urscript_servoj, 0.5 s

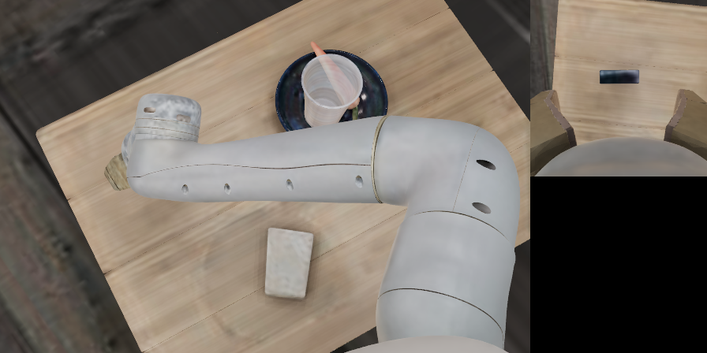R joints 5 25 40 95 -35 50 50, 605 -1 166, 34 5 -94, 14 -99 0, 109. Camera 178 14 1238, 28 -14 -95, -45 -89 0
servoj([0.0802, 0.4417, 0.6975, 1.6607, -0.6022, 0.8703, 0.8667])
rq_move(39)

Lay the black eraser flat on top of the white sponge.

servoj([0.1102, 0.5587, 0.6581, 1.6568, -0.7133, 0.7914, 0.9351])
rq_move(36)
